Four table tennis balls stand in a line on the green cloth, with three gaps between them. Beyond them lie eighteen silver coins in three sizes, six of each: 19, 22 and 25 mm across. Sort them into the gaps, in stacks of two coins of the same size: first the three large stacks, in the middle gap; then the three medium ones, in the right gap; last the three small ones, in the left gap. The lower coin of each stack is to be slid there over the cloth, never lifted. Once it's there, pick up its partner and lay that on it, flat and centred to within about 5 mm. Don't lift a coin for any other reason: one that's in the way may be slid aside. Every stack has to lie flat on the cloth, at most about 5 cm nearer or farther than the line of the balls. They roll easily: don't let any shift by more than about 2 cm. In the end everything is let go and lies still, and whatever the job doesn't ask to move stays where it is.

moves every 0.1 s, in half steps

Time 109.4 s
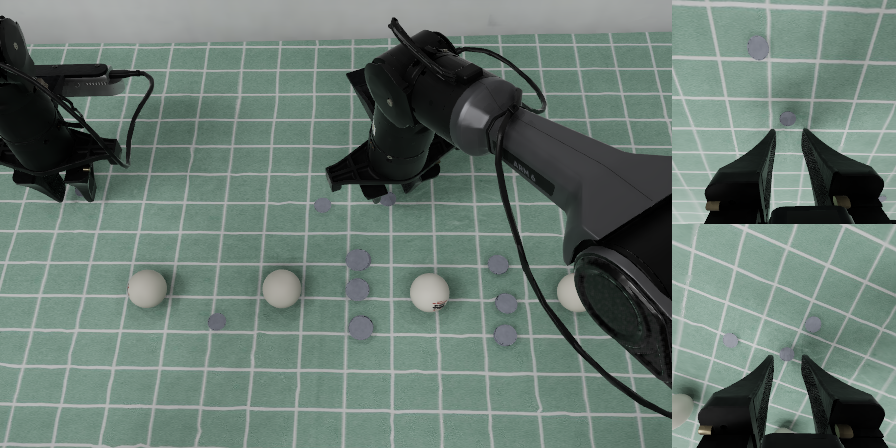C562 R507667351496599517595499530033 L420667348508600500600492494029

L498484524510500502500
L498482524511500500500
L498482524511500500500
L498482524511500500500
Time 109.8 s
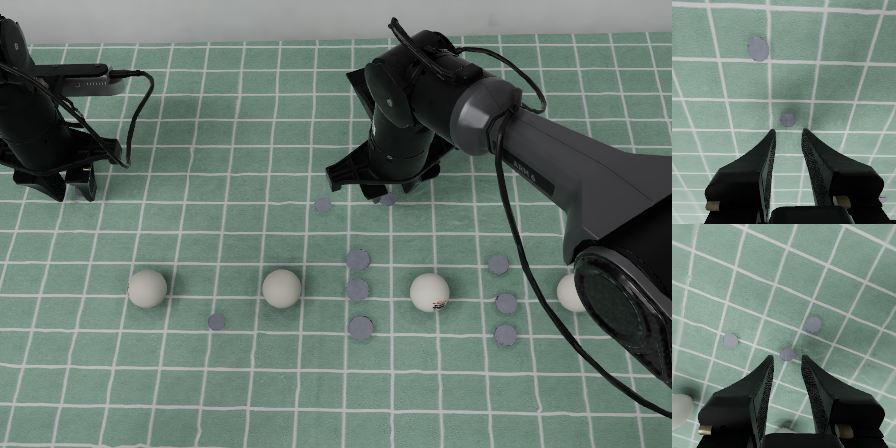C562 R507667351496599517595499530033 L420667348508600500600492494029

L498484521508500500500
L498486516506500500500
L498490510
L500496503
